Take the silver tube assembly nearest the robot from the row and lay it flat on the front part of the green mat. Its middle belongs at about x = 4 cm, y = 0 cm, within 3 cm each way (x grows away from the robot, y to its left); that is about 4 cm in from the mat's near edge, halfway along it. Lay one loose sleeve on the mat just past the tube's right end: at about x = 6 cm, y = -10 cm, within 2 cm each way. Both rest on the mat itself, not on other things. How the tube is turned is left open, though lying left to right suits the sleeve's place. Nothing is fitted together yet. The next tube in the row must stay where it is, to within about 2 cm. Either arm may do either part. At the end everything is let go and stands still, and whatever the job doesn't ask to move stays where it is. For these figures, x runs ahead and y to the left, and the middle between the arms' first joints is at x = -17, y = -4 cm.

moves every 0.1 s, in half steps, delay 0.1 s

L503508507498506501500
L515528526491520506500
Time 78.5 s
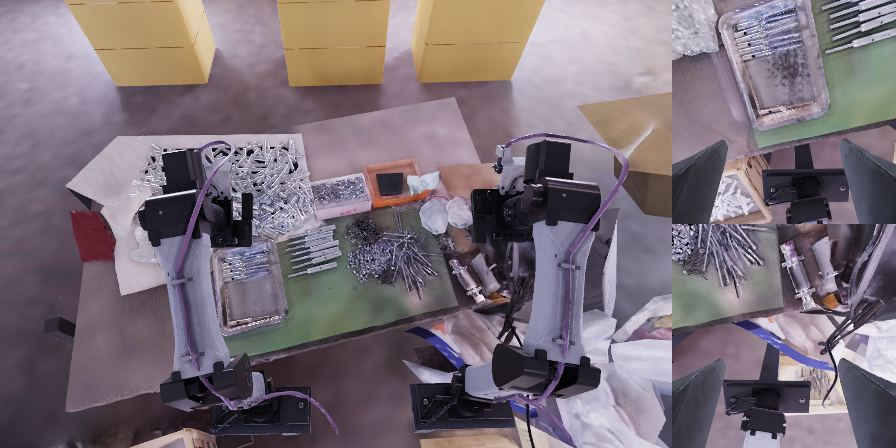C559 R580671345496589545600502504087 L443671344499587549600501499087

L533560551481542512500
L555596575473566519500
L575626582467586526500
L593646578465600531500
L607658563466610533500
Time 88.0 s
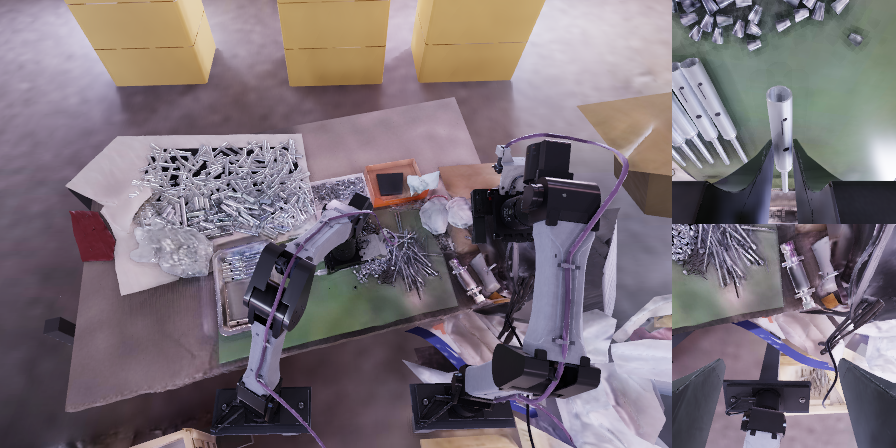C559 R580671345496589545600502504087 L493738356501600500521500402014

L519520428495502504490
L525518426497502503490
L526518423497502503490
L519518428
L520520425497502503490
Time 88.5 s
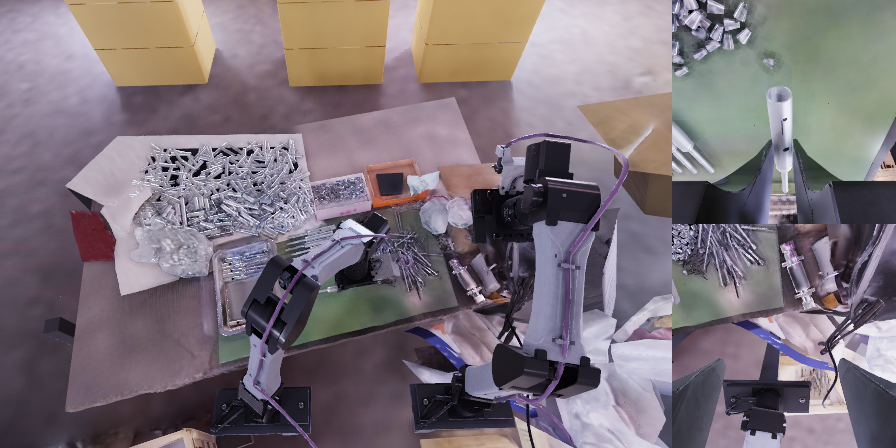C559 R580671345496589545600502504087 L499738343500600500516500401014

L523522422497502503490
L517522429
L513540441497502503490
L507560452497504503490
L495562461496502506490
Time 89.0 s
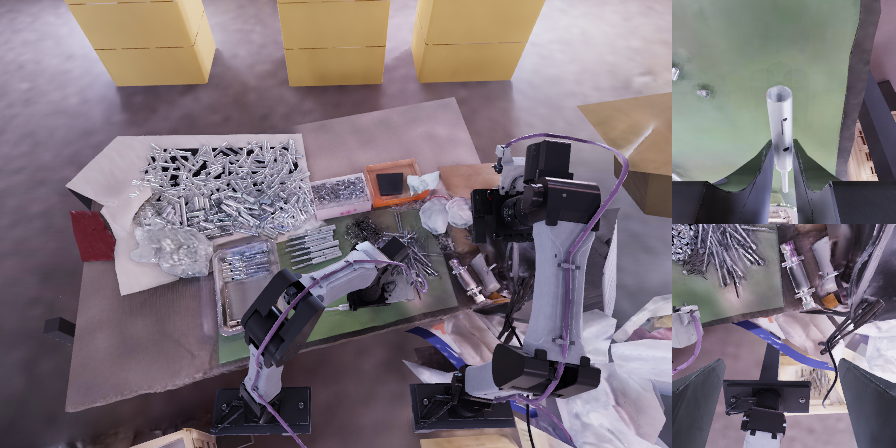C559 R580671345496589545600502504087 L506740332502600501511501401014

L488554470495500509490
L485542478495498509490
L482536481493498509490
L480534482493498509490
L480534482493498509490
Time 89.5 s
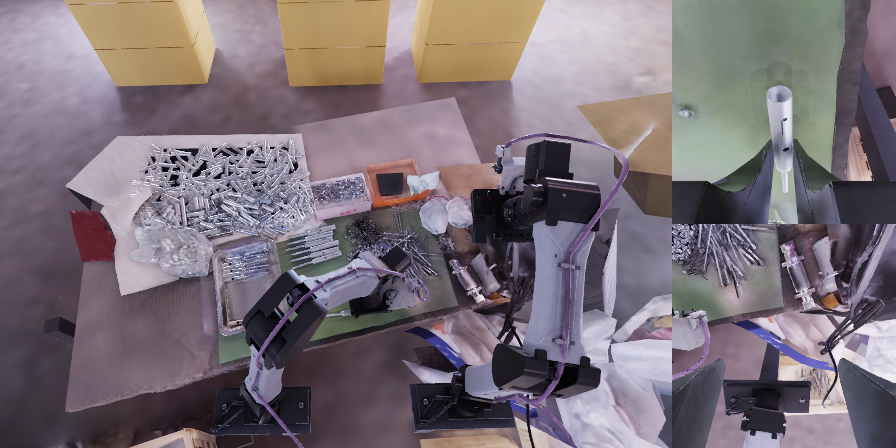C559 R580671345496589545600502504087 L508744330503600502510501401014

L482534481493498509490
L482534481493498509490
L483528485495500509490
L490518491496500506490
L497508497499500503519
L500502500501500502519
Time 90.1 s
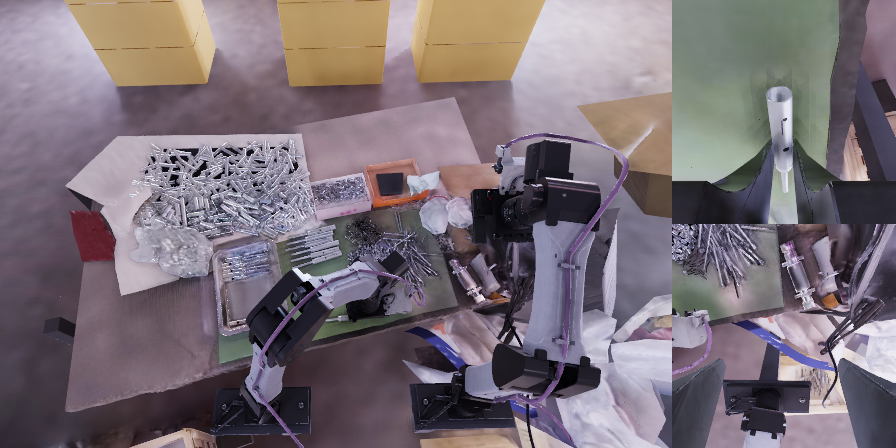C559 R580671345496589545600502504087 L505747327500600499511499401015

L505474507501500502516
L511446513
L513418551
L519402587508500493500
L513428577508502493500
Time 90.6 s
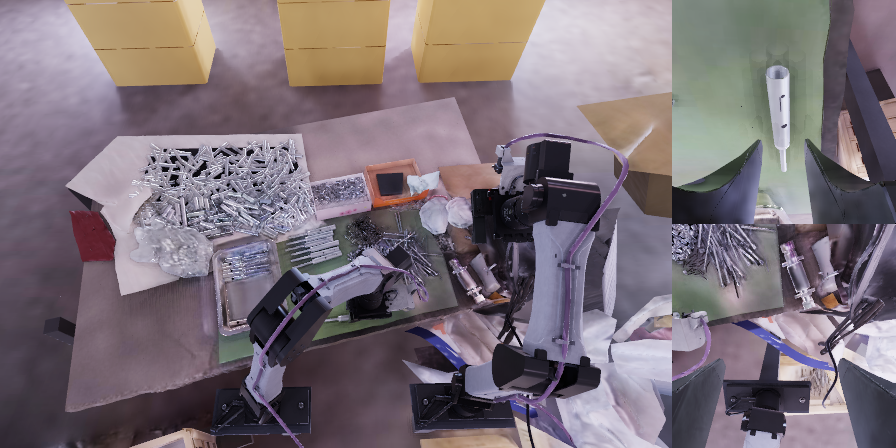C559 R580671345496589545600502504087 L506740329497600496511497401032

L502464549507502495500
L499486520
L499490513
L499488513
L499486513
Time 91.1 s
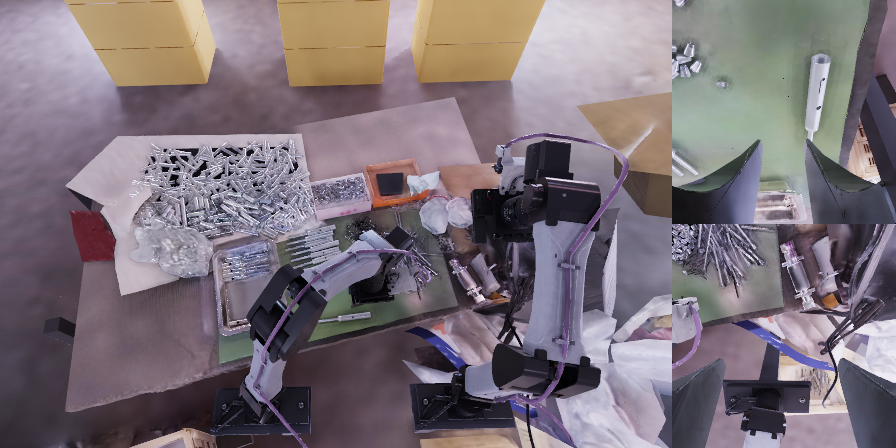C559 R580671345496589545600502504087 L507735335499600498512498401032

L501488514
L501492513
L498496507
hold
hold
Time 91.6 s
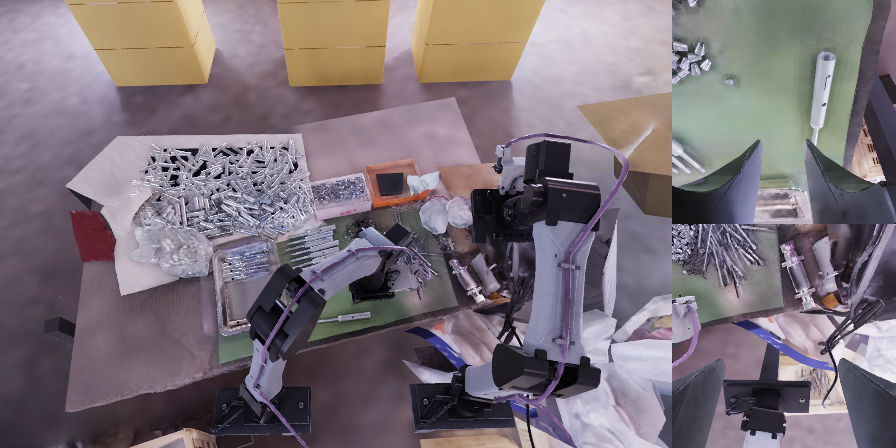C559 R580671345496589545600502504087 L507734337500600499511499401032

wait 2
L504502520500500500492
L506506538500500500492
L508512553500500500495
L508514553
L509522544
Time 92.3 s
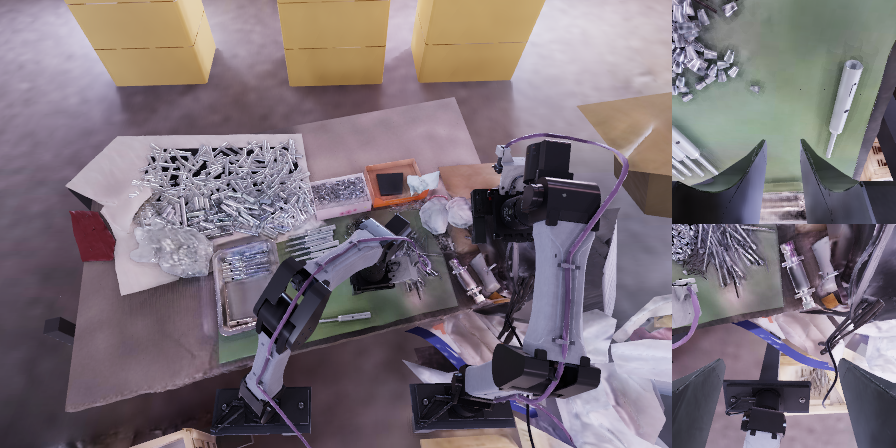C559 R580671345496589545600502504087 L508735343500600499512499401025

L507528534
L504526520
L503526512
L506524509
L506524504
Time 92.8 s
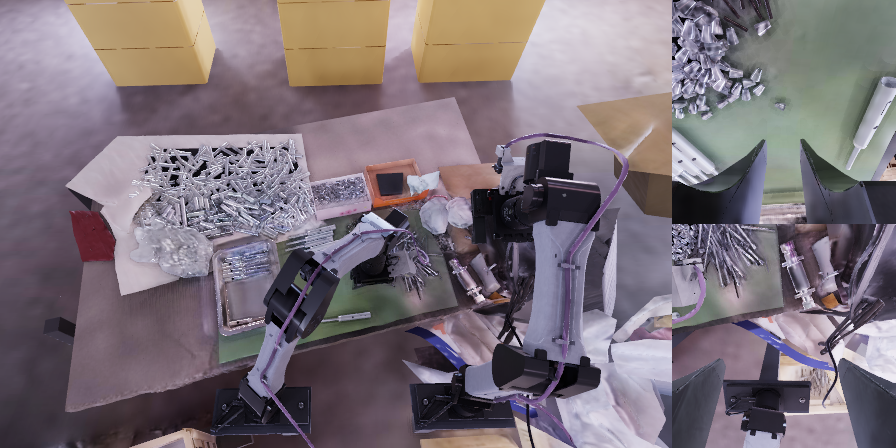C559 R580671345496589545600502504087 L509739348499600498511498401025

L499526498
L495530493
L494534490
L491536488495500504500
L490536487495500504500
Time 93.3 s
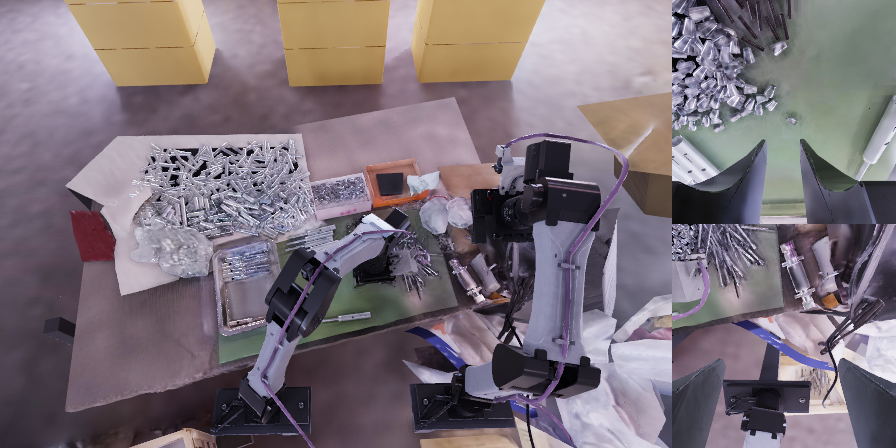C559 R580671345496589545600502504087 L510741350501600501511500401025

L490530487495500504500
L490522485
L490520487
L490518487
L490518487
L490520487
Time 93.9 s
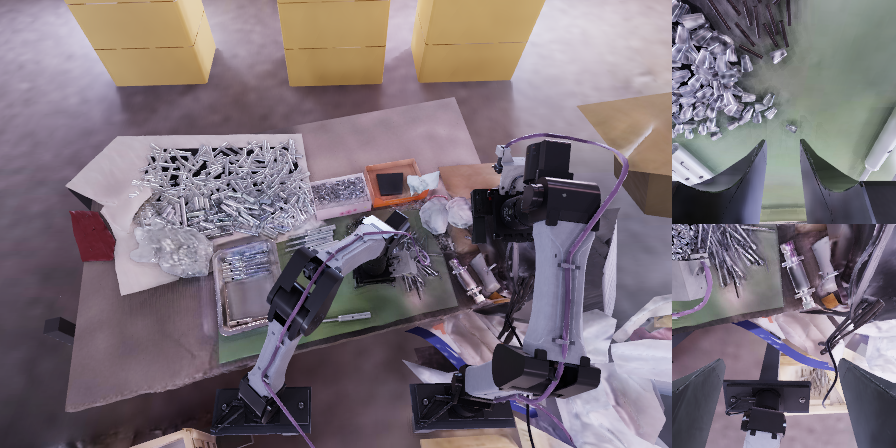C559 R580671345496589545600502504087 L510743350501600500511500401025

L491514488
L495508493
L499504496
hold
hold
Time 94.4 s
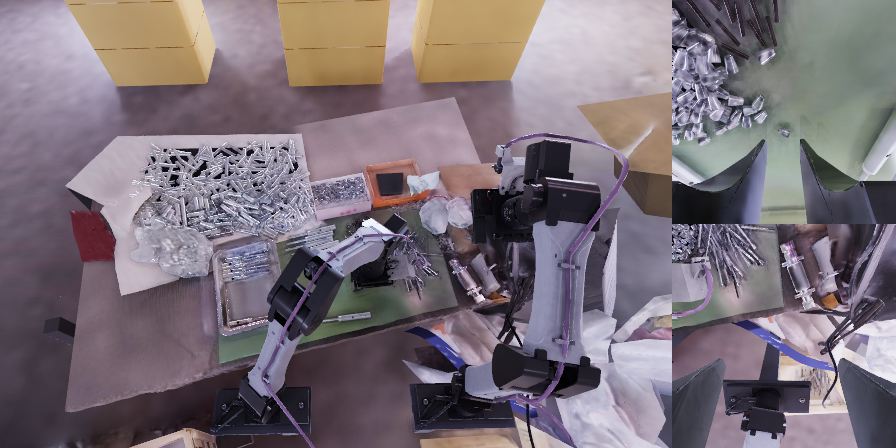C559 R580671345496589545600502504087 L509745349499600498511498401025

hold
hold
L503506501
L503512501
L500516500
L499518496
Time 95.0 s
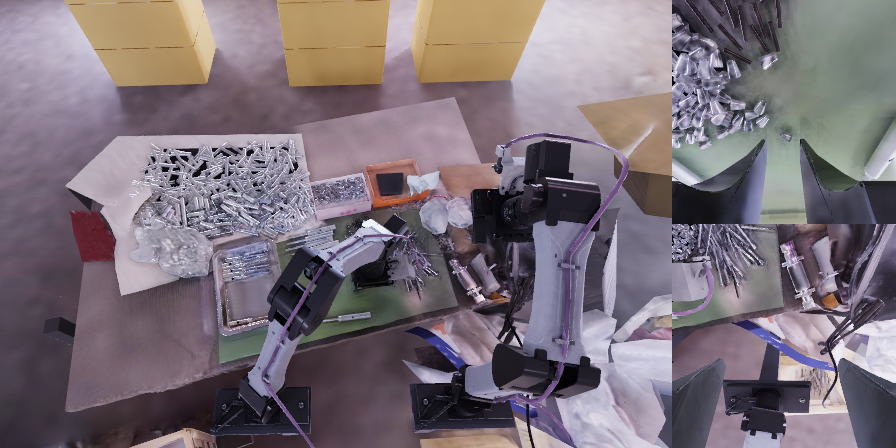C559 R580671345496589545600502504087 L509746349500600499511499401025

L499514496
L499510498
L499506498
L499506498
L499506498500500500482
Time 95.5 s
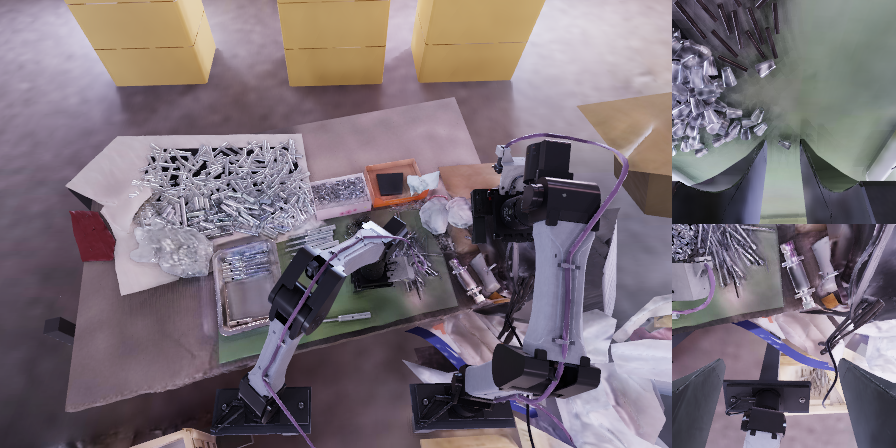C559 R580671345496589545600502504087 L509748349499600499511499401025

L499506498500500500482
L499506496498500501491
L499506498
L499506498
L499506498
L501492502
L504478505
L505458507
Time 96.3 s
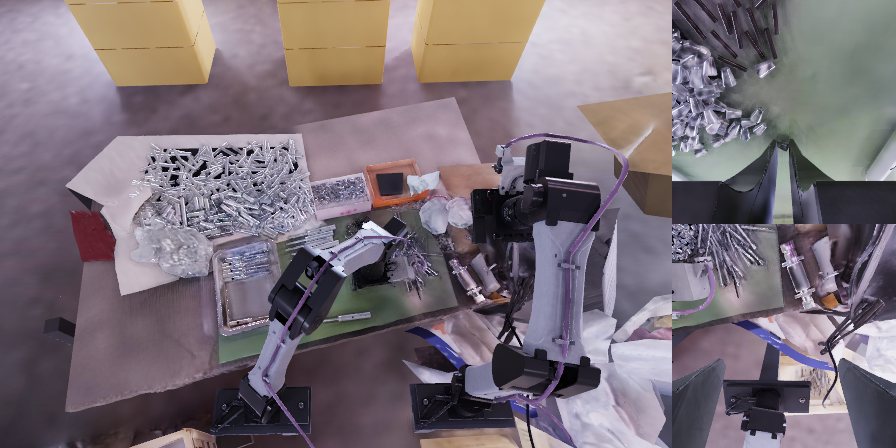C559 R580671345496589545600502504087 L509748349500600499511499401008

L508440510
L513446516505502496500
L516456519508502493500
L513464516507500495500
L512464515507500495500
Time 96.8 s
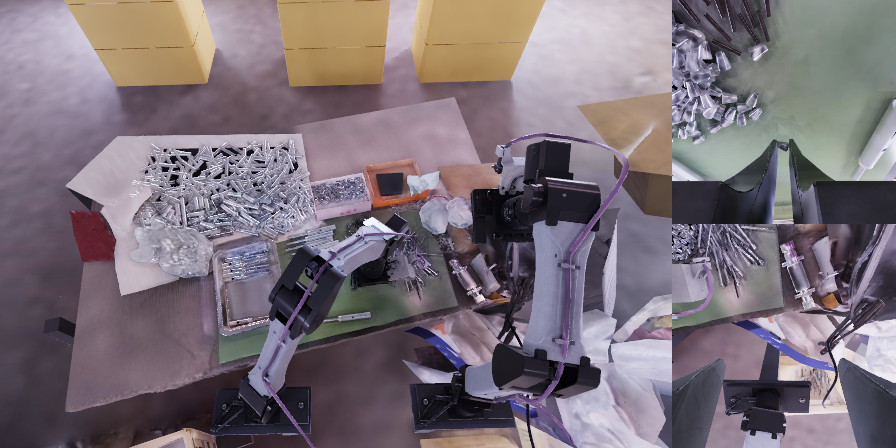C559 R580671345496589545600502504087 L508745348497600496511496401008

L513464516508500493500
L513466516508500493500
L511470513507500495500
L508474510505500496500
L507480506505500496500
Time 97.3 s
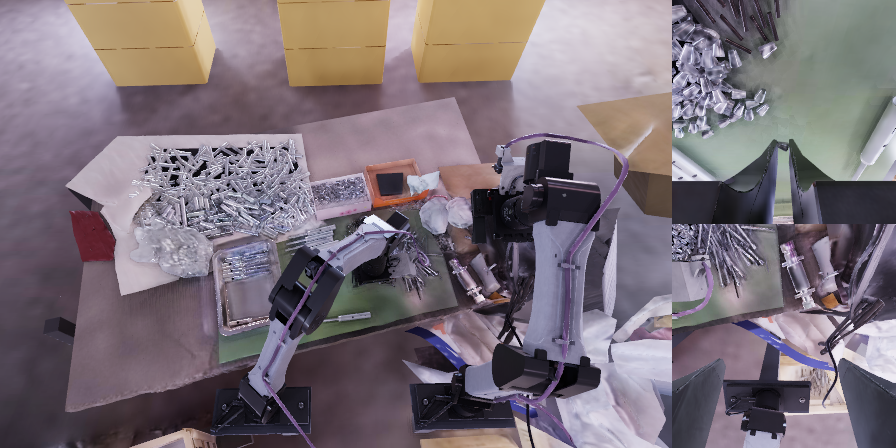C559 R580671345496589545600502504087 L509743349498600497511497401008

L503486503
L503492501
hold
hold
hold
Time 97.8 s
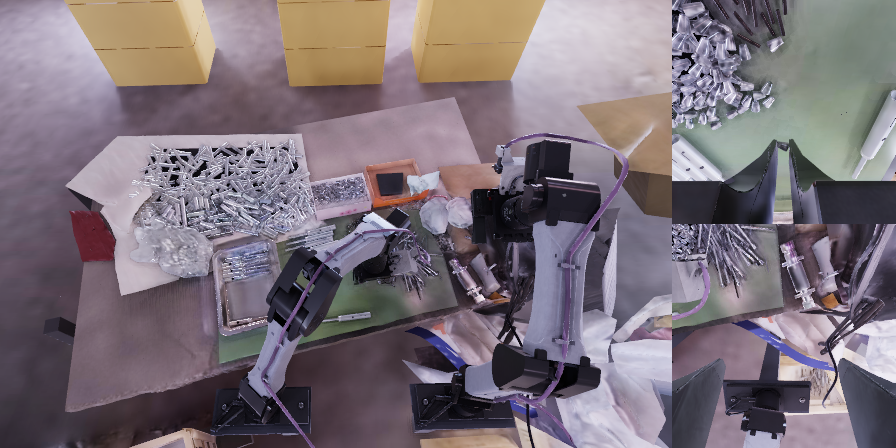C559 R580671345496589545600502504087 L510741350500600499511499401008

L517502483
L533502463
L550502446
L559504432
L542504447
L537510447498494501500
L542514443498492501500
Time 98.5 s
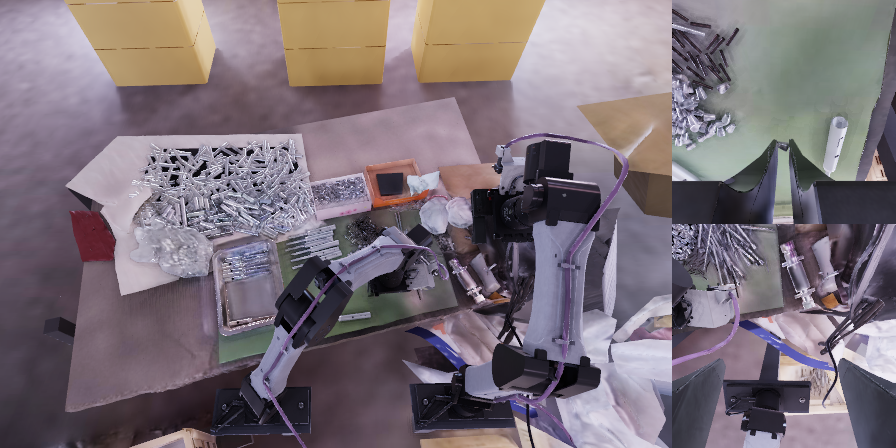C559 R580671345496589545600502504087 L520741341499600499508499400008

L532514455498492501500
L528530461498494501500
L521548470
L506554478495494504500
L492560475493496509500
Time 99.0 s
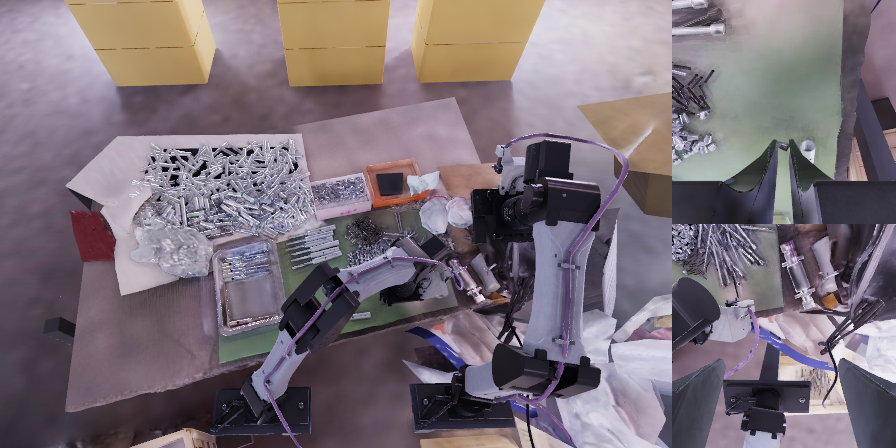C559 R580671345496589545600502504087 L527741336503600502510502400008

L486556475491498510500
L484552476491498510500
L485546478491498510500
L486544480491498510500
L486544480491498510500
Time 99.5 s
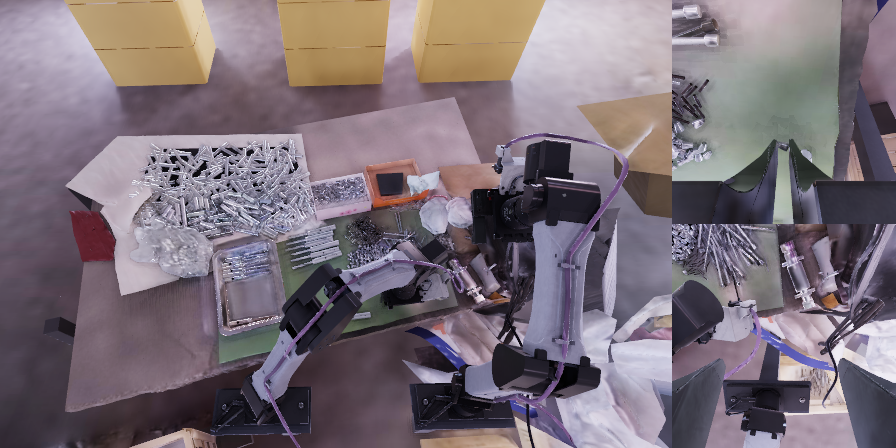C559 R580671345496589545600502504087 L528743335504600503510502401008

L486544480491498510500
L486536482493500509500
L493520488496500506500
L499506496499500503519
L500502500500500500519
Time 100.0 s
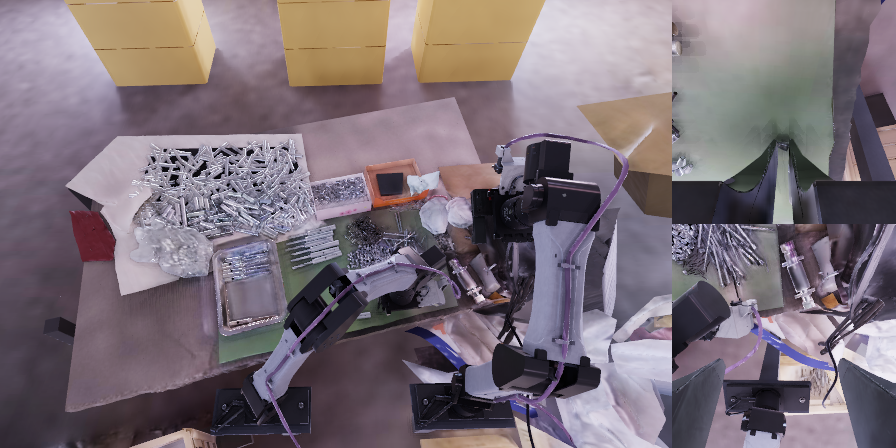C559 R580671345496589545600502504087 L526748333499600499511500401011

L508476503498500501512
L514452508
L515422511499500498540
L515400516503500492540
L501400513505500490527
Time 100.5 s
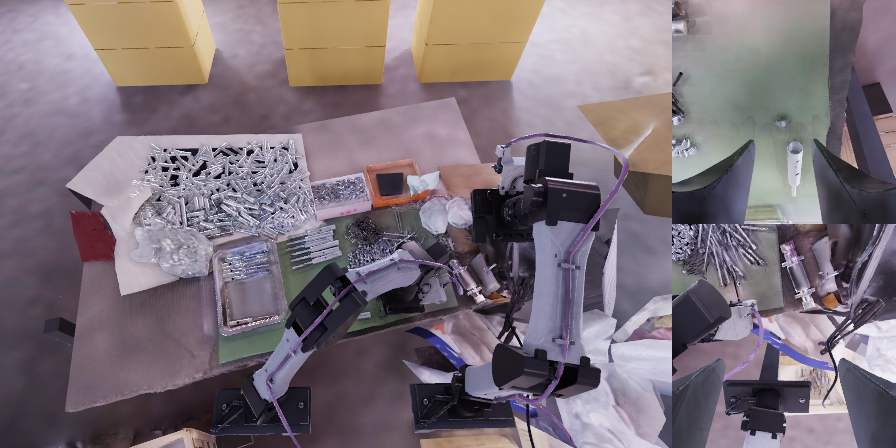C559 R580671345496589545600502504087 L525742332494600497511498401054

L494398513506500487506
L500414515508502486500
L508432520509500484500
L509452518508500486500
L506458515506502489500
